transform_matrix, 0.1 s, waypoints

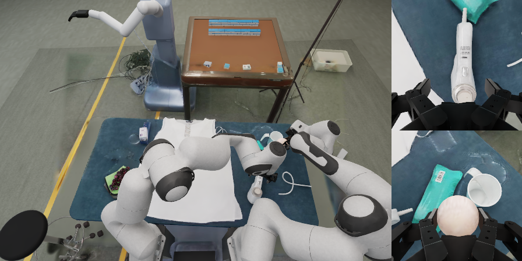R 492 -485 166, 29 31 -91, 74 -68 0, 58. L 284 -323 155, 0 0 -100, -33 -94 0, 85. Camera -118 -31 1212, 55 4 -83, 3 -100 -2
right matrix: 0.613 0.737 0.285 0.492 0.670 -0.676 0.306 -0.485 0.419 0.004 -0.908 0.166; gripper: 0.058
left matrix: 0.944 -0.331 0.004 0.284 -0.331 -0.944 -0.002 -0.323 0.004 0.000 -1.000 0.155; gripper: 0.085

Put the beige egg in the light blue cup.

right matrix: 0.615 0.736 0.283 0.542 0.668 -0.677 0.308 -0.484 0.418 0.000 -0.908 0.162; gripper: 0.018
left matrix: 0.945 -0.326 0.000 0.280 -0.326 -0.945 -0.001 -0.337 0.001 0.001 -1.000 0.135
